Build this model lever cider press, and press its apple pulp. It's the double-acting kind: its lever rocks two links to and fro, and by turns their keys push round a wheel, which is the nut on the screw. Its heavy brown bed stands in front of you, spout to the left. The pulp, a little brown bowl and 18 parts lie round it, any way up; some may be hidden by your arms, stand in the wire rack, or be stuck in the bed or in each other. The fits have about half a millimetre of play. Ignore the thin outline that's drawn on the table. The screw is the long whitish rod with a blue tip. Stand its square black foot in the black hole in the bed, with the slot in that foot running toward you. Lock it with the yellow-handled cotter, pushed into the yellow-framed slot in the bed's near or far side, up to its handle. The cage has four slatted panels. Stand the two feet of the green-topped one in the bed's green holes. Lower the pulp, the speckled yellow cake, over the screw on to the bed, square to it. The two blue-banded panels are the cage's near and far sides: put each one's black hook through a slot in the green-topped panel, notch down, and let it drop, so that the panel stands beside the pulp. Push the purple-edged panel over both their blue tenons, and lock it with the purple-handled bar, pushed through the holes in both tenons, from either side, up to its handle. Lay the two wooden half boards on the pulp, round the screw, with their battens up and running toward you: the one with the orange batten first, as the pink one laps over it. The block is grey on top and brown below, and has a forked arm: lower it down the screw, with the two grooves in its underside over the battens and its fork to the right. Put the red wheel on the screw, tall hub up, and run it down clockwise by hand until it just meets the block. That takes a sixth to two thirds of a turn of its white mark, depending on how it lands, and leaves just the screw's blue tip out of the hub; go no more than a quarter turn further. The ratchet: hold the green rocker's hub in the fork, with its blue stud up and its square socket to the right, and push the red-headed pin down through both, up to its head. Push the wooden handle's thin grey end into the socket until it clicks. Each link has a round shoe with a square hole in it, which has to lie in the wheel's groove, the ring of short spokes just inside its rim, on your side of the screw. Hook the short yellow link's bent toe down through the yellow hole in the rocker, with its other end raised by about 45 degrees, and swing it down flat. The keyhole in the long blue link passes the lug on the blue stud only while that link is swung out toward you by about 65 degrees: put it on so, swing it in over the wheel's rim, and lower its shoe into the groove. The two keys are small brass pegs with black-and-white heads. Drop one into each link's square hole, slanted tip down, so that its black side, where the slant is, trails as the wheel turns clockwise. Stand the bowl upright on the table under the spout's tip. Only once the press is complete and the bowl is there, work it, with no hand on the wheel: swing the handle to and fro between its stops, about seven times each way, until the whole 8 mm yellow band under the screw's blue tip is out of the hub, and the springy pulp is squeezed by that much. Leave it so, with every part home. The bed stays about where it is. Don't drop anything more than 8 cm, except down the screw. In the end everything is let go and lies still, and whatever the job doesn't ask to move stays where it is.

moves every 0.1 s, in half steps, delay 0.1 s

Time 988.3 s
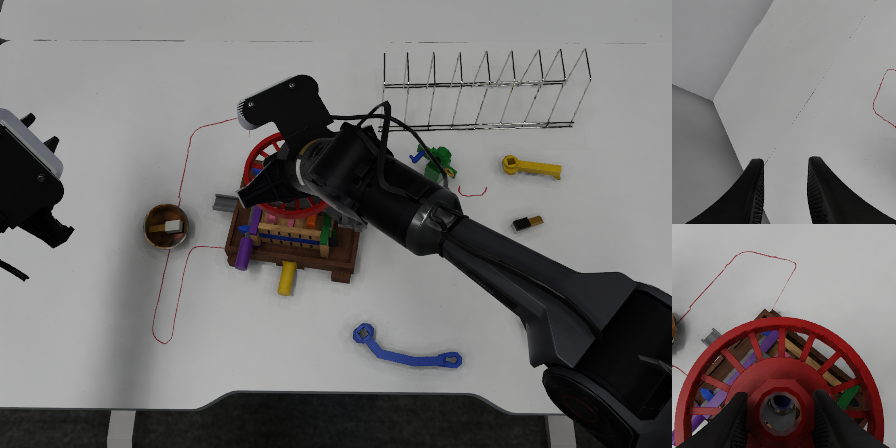C566 R481668346475584549587497550034 L419640340515546588561566455023

R498492508 L524526461480502453500
R500496504 L532534458480504455500
L536540456480504455500
L538542456480504455500
L538540458482504455500
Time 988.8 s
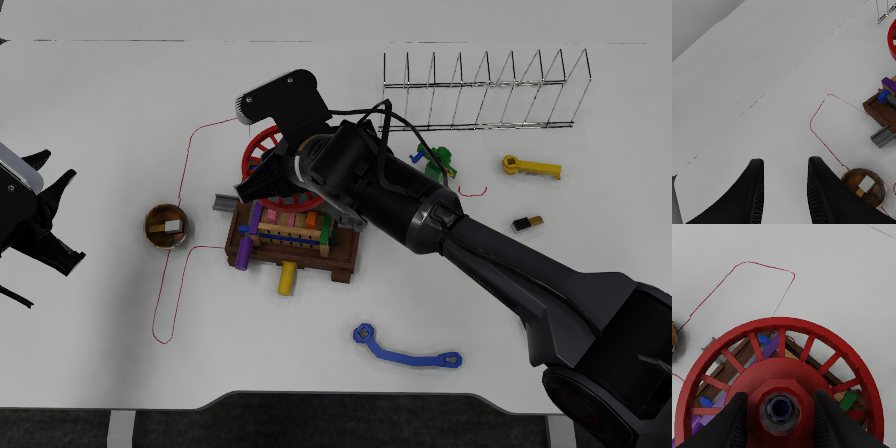C566 R481667347475583550587496550034 L424646332529550582576540449023

L529528469489504468500
L529522473491504470500
L527520475491504472500
L527522473491504472500
L523516477493504480500
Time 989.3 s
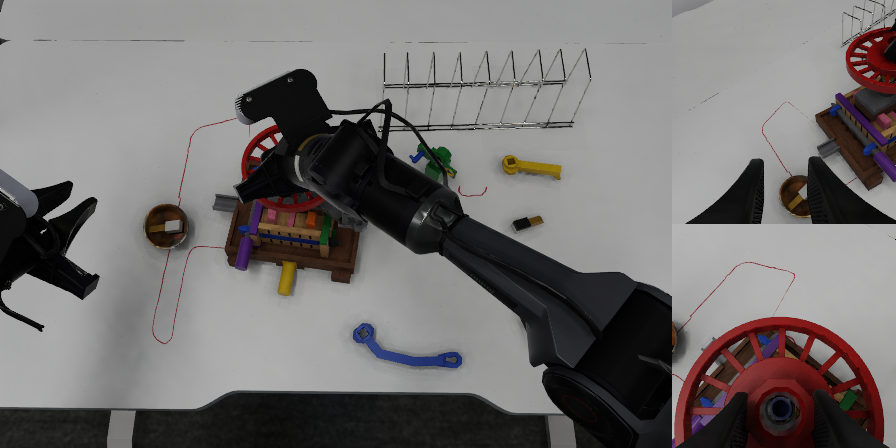C566 R481667347475583550587496550034 L430653326542549577583514446023

L521514481493504482500
L517512483495504484500
L517512483495502482500
L519512483495502482500
L519512483495502482500
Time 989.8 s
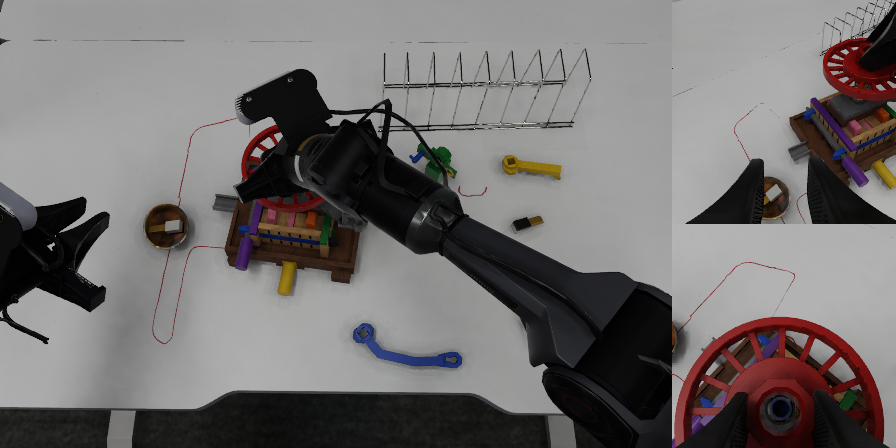C566 R481667347475583550587496550034 L433655324547547575584504445023

L517512483495504482500
L513508487497504488500
L512504491498504494500
L508504494
L508504494
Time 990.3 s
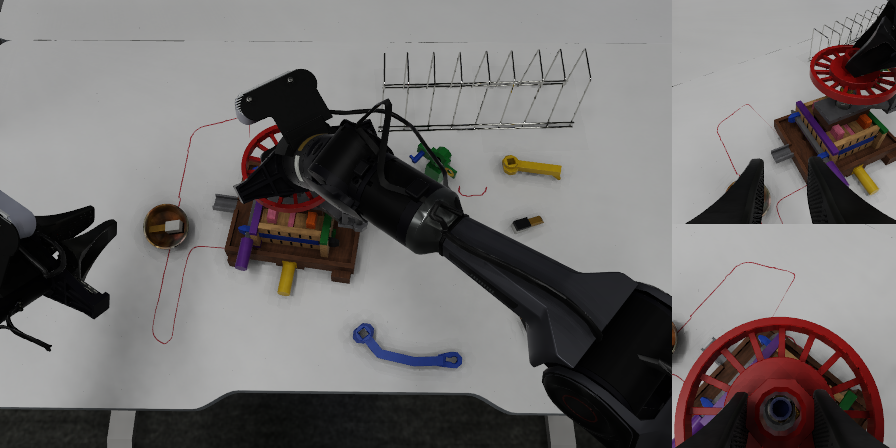C566 R481667347475583550587496550034 L436657322551545574583496445023

L506504494
L506504494
L506504496
L504504496
L502502498
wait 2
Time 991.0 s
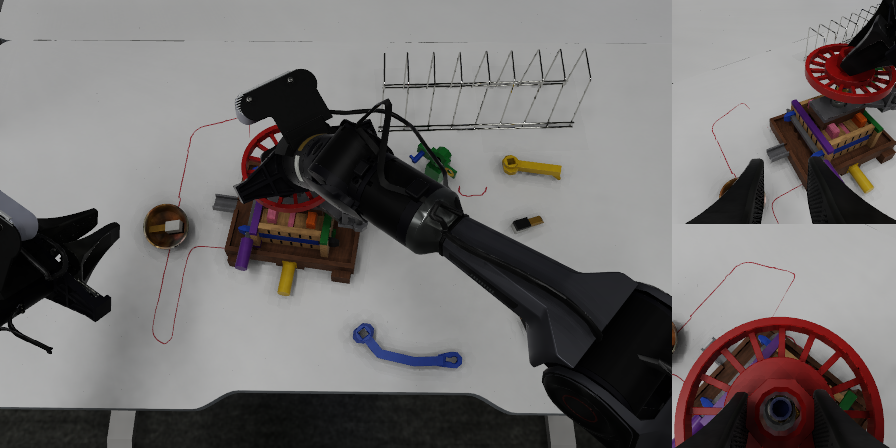C566 R481667347475583550587496550034 L436657321552545573583495444023

hold
R500506502
R500512504
R500514504
R500516502
R502520500
R502522498
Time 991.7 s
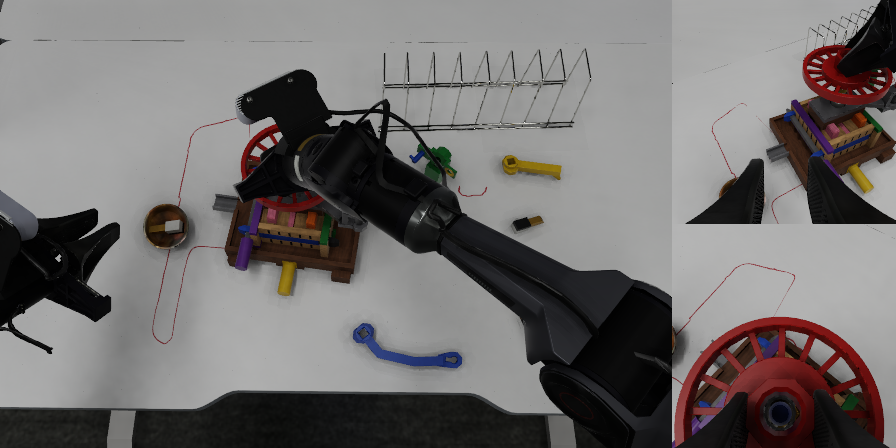C566 R481668348474582551587496550034 L436657321552545573583495444023

R502524498
R502524500
R502520500
R502522498
R502522498
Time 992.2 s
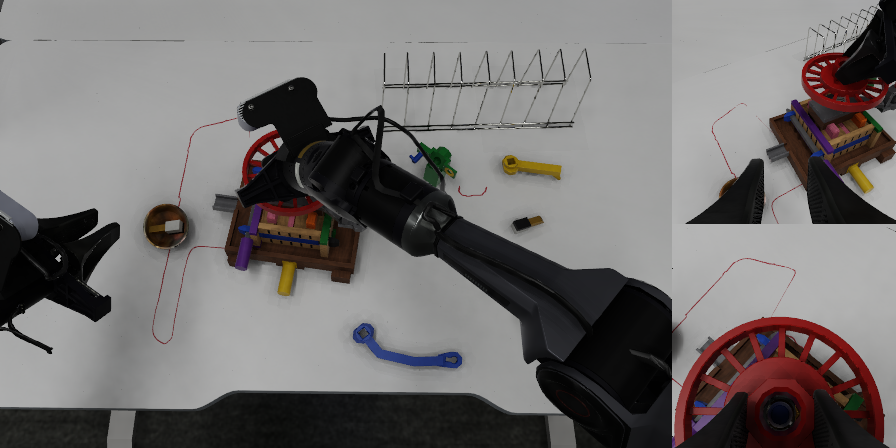C566 R481672348475582551587496550034 L436657321552545573583495444023

R502522498
R502522498
R502522498
R502520498
R502522498
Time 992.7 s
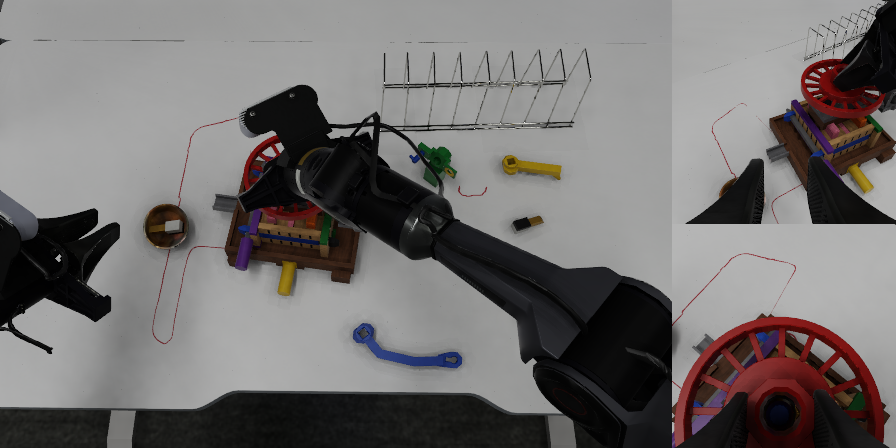C566 R481675348474582551587496550034 L436657321552545573583495444023

R502526498
R504528498
R500500500500500500490
hold
hold
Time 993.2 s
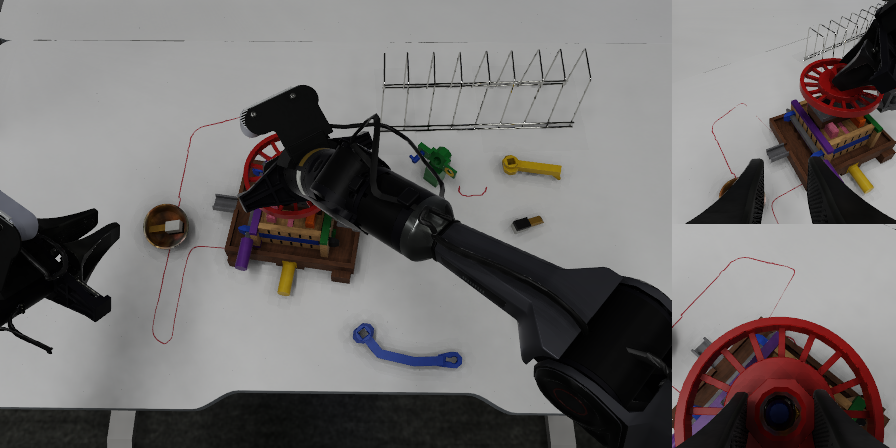C566 R481674348474581552587496549034 L436657321552545573583495444023

hold
R500506498500508500490
R500506498498518500490
R502508498498524500490
R502508498498526500490
R502510498500526500490
R502512496500526498490
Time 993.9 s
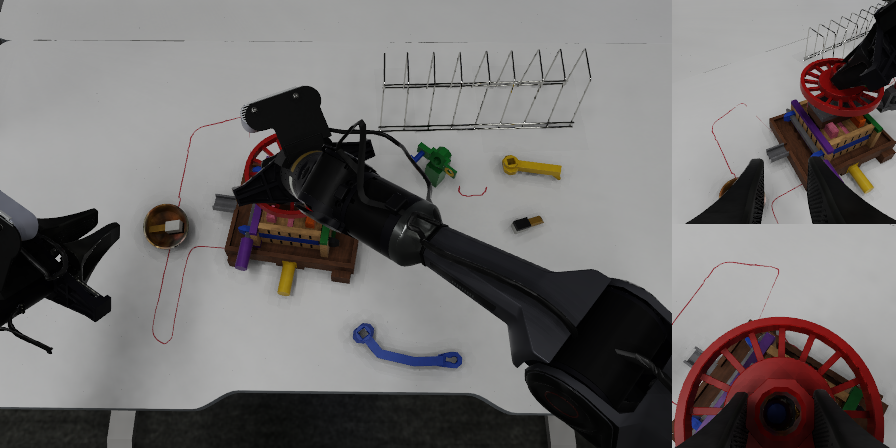C566 R481674349480582554593498537034 L436657321552545573583495444023

R502512496498526498490
R502514496498526498490
R502516494498526498490
R502516494498526498490
R502518494498526498490
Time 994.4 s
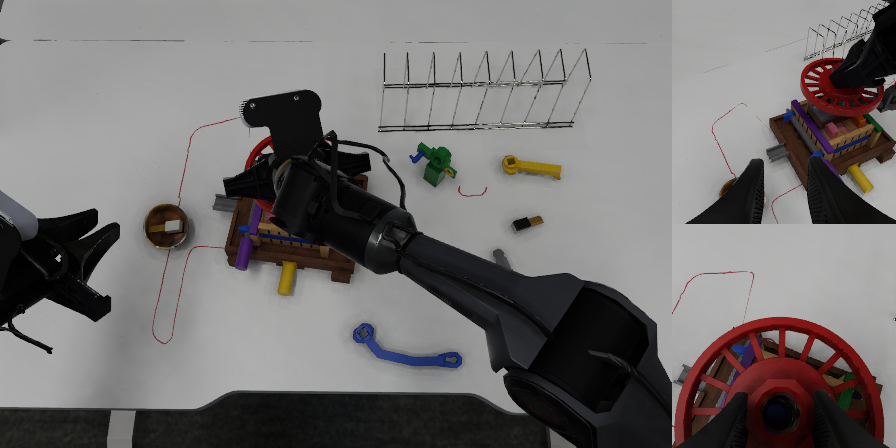C566 R481674349490581557598498519034 L436657321552545573583495444023

R502518494496528498490
R504520494496528498490
R506520494498528498490
R506520494498526496490
R506512494498526496490
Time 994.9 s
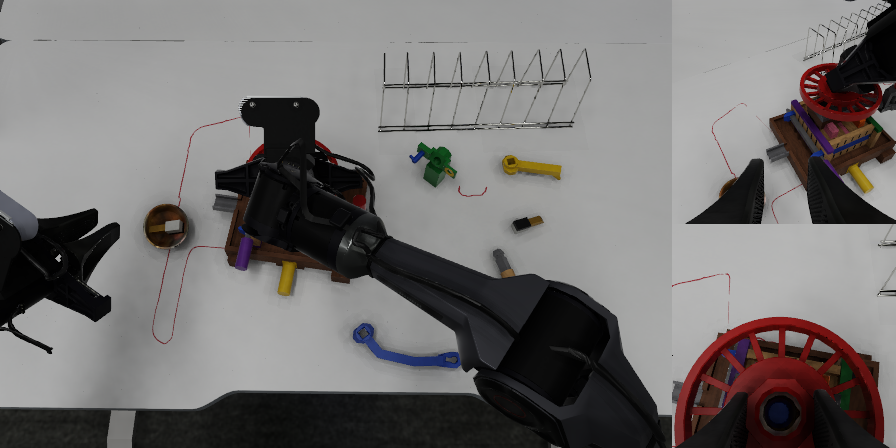C566 R481677349501582557600499499034 L436657321552545573583495444023

R506508494500518494490
R508510494500512490490
R508510492501506488490
R508512492498502490490
R508514492494502494490
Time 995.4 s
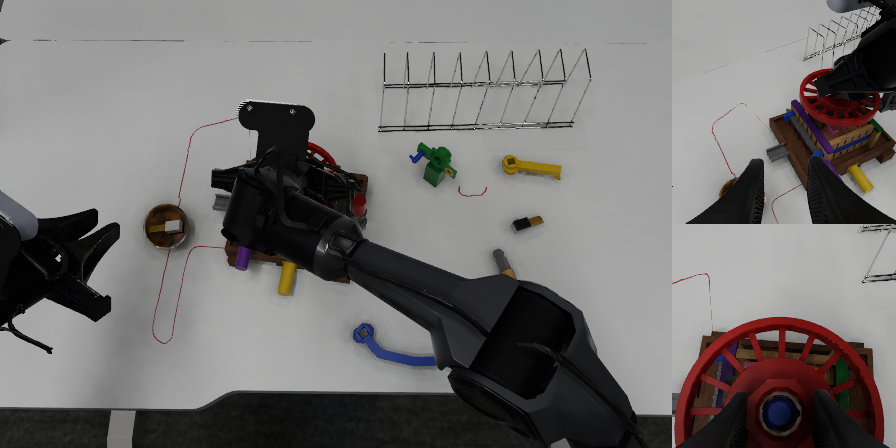C566 R481679350509582556599497490034 L436657321552545573583495444023

R508516494492502496490
R506520492494502496490
R506526490
R506528490498500496490
R506528490
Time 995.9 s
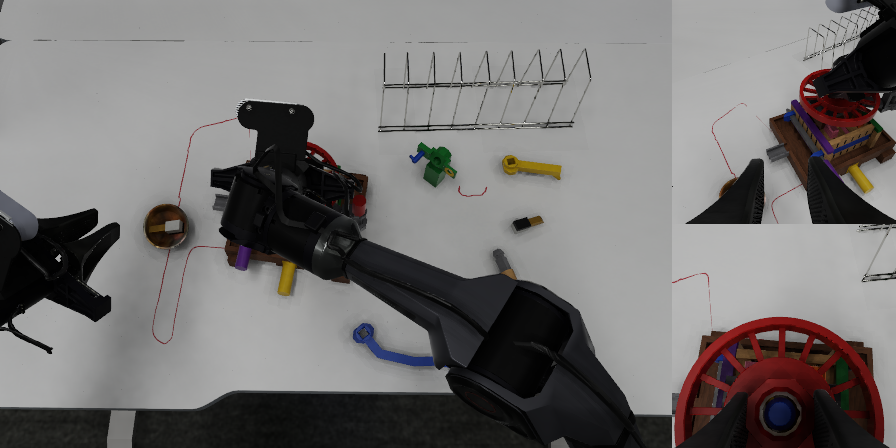C566 R481679350509583556599497489034 L436657321552545573583495444023

R506528490
R504522492496500496490
R504516494498500498490
R502512494
R502514494
R502514494
R502514494
R502514494
R502514494
R502512494
R504512496
R504512496
R502506496498500498536
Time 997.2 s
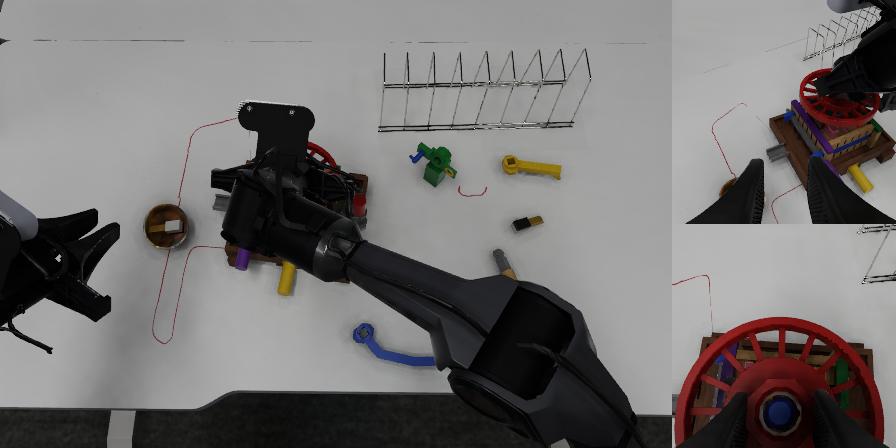C566 R481679350508582557599497489034 L436657321552545573583495444023

R500502496500500498536
R498498498500500498530
R496488500500500500510
R496484500
R498484500
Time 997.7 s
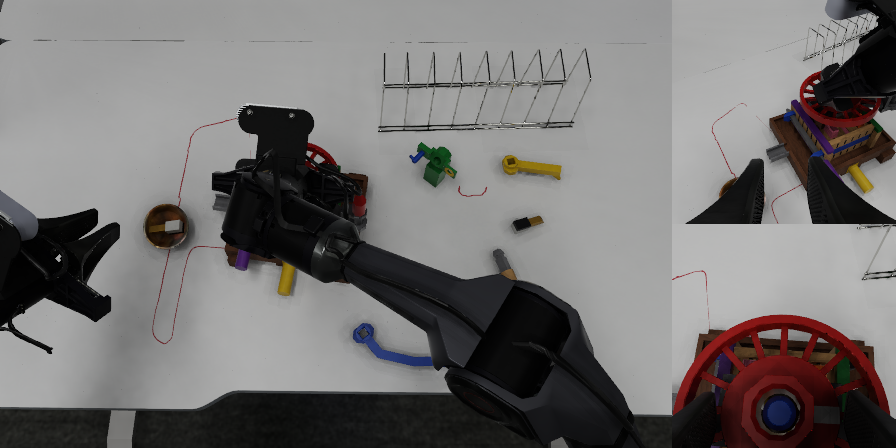C566 R481681350509582556599497489069 L436657321552545573583495444023

R500486500502484500500
R500488500502468498500
R498486498502456498500
R498480502502452500500
R498478504502450502500
